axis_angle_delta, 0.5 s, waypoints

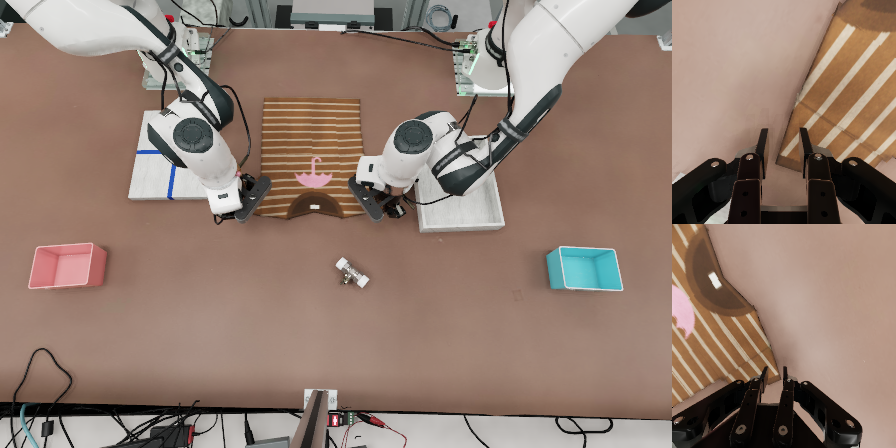R 502 -229 49, 2 1 -100, 87 -49 1, 27. L 488 154 40, 0 -4 -100, -82 -57 2, 28. Camera 837 30 933, -31 0 -95, -2 100 0

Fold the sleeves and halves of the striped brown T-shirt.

right position: -2.8 -1.8 0.7; rotation: -0.01 0.02 -1.00 43.8; gripper: 2.8
left position: -2.9 2.9 1.3; rotation: 0.04 0.01 1.00 44.8; gripper: 2.8
